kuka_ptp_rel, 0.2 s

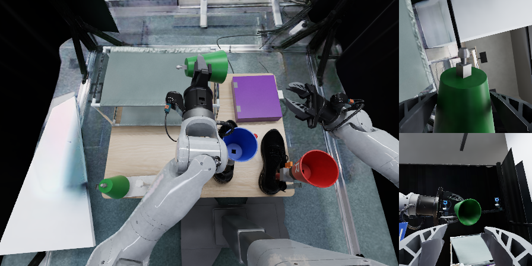R joints -66 -47 43 -78 75 -27 60, 440 -60 321, 26 89 37, 97 -24 -11, 49. L joints 90 -48 -72 -132 -102 -31 42, 495 204 375, 99 2 -15, 15 -21 97, 62. Camera 165 202 792, 32 0 -95, -1 -100 0

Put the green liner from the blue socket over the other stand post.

R: PTP_REL {A1 -0.96, A2 -0.37, A3 1.51, A4 0.75, A5 -3.44, A6 1.18, A7 0.81}
R: GRIP(49.6)
L: PTP_REL {A1 3.85, A2 1.88, A3 -2.72, A4 0.18, A5 -0.98, A6 0.22, A7 -3.07}
L: GRIP(55.6)
